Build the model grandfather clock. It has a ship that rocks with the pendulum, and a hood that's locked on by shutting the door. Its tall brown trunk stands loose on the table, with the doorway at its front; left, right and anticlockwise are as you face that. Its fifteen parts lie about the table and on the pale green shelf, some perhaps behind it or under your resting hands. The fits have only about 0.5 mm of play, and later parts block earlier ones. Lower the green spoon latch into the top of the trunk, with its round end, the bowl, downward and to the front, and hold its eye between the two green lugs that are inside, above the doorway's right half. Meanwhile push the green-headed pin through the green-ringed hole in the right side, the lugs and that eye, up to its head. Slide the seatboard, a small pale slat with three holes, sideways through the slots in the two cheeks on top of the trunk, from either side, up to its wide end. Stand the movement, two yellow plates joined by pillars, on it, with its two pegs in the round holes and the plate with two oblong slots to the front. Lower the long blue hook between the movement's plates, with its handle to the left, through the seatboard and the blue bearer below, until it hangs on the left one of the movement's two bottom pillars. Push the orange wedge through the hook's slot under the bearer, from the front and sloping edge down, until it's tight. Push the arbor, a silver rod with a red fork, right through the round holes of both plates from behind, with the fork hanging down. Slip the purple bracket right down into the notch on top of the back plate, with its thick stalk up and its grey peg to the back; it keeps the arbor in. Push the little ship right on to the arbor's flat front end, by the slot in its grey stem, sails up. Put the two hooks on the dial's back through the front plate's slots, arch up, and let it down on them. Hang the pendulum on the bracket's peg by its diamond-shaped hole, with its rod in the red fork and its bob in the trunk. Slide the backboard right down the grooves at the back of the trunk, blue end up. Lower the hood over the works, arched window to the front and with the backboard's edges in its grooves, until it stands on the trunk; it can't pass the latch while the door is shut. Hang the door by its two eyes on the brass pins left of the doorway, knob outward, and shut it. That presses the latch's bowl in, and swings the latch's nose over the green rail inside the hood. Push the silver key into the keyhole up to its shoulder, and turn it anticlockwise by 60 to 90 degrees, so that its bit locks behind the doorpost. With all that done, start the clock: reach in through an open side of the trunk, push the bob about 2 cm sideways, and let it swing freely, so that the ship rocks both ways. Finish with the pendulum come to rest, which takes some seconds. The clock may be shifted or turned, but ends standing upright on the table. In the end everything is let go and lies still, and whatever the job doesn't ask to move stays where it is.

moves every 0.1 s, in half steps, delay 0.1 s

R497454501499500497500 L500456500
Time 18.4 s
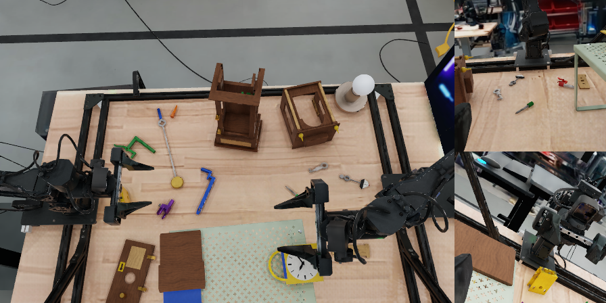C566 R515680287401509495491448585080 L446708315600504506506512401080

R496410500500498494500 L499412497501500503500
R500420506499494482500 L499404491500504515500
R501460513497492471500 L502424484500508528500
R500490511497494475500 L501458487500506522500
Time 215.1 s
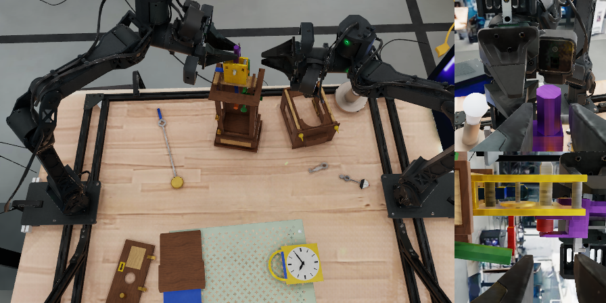C566 R511667379400502505497400498020 L497662374597518487485507401018

hold
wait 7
R507512492488510493515 L488496504
R516524483477518487515 L474496505
R525536480473524482509 L467496506
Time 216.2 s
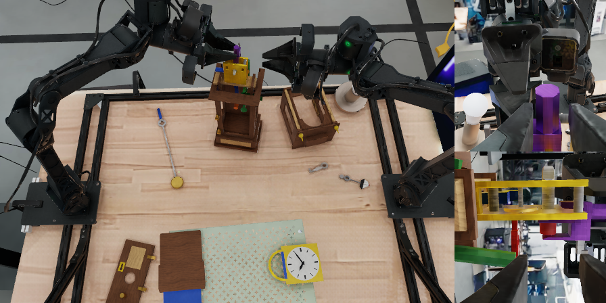C566 R512669377401508511493400505033 L495661375597518487485507401018

R530542480475526481500 L467496506
R532546480475526481500 L465496507
R532550480475524481500 L463494507
R532552480473522481500 L460494508
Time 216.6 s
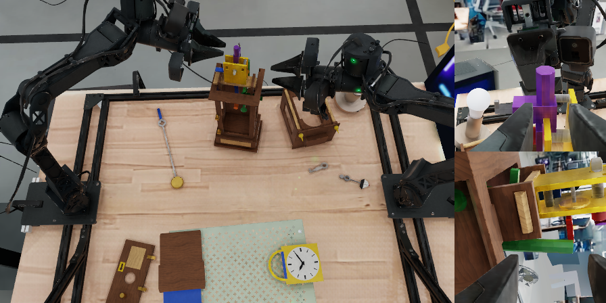C566 R519677373406523525482404524034 L488660376597518487485507401018

R531552482473522481500 L460494508
R529554482473522481500 L477498504
R530552480473522481500 L493500501
R532552479474524479500
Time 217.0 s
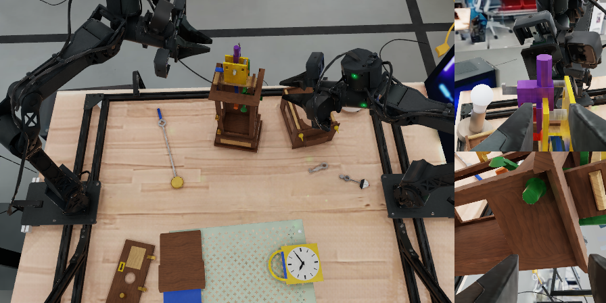C566 R525687369415541532475414543034 L483659377597518487485507401018

R533550477474524479500
R535550477476524479500
R537550478476524479500
R539548479478526480500
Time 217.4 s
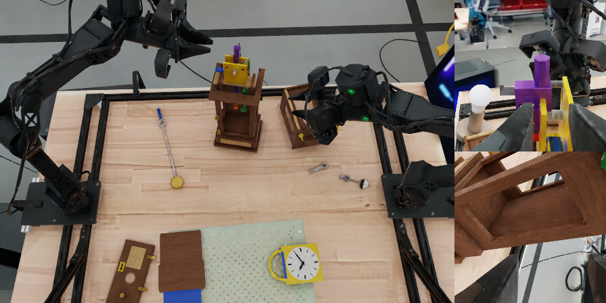C566 R532697365428559537471426561034 L483659377597518487485507401018

R541548478479526478500
R544546477479526478500
R546548478479524478500
R546548478478524480500
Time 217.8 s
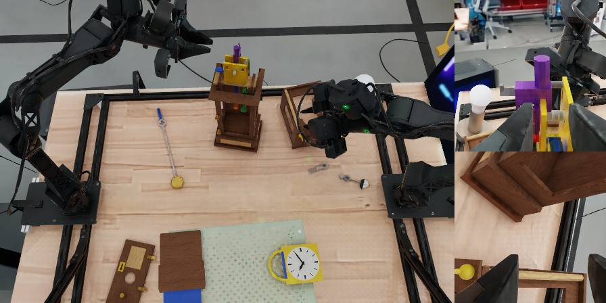C566 R540706360445574539473441576034 L483659377597518487485507401018

R544550477479524478500
R544550477479526478500
R542548476479526478500
R540546475476526479500
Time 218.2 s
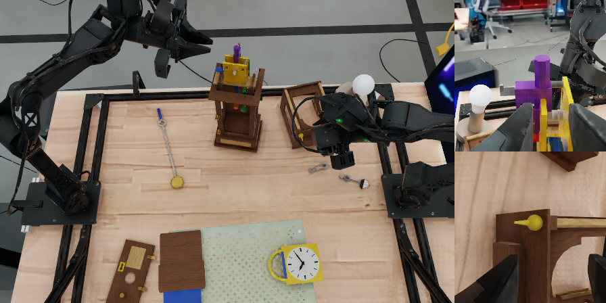C566 R549716356464586535480456588034 L483659377597518487485507401018

R539544477476526479500
R539544477478526480500
R539542477478526480500
R540540475479526478500
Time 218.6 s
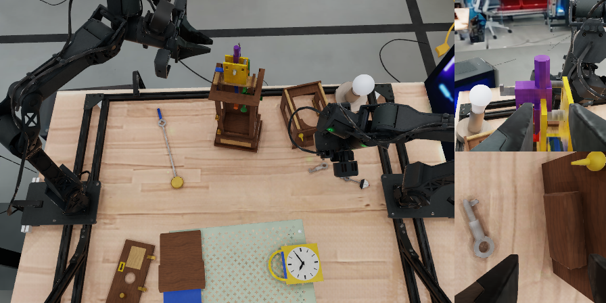C566 R557724351482595527492472596034 L483659377597518487485507401018

R542540476479526478500
R542540476480526479500
R544540477481526477500
R542540476479526478500
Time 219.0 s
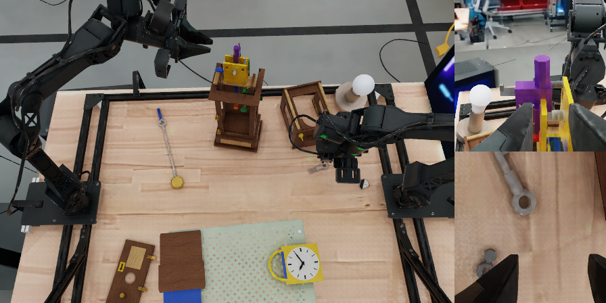C566 R566732347501599515507485599034 L483659377597518487485507401018

R540540475479526478500
R526526485488516487500
R521522485489512489500
R521522485487514488500
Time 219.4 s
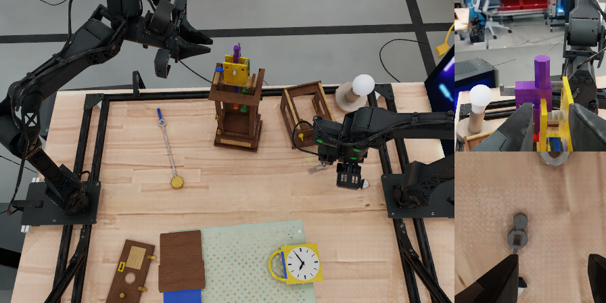C566 R572737344512599504519493598034 L483659377597518487485507401018

R524524484486516488500
R515516491490510492500
R512512492493508495500
R513510490493508495500
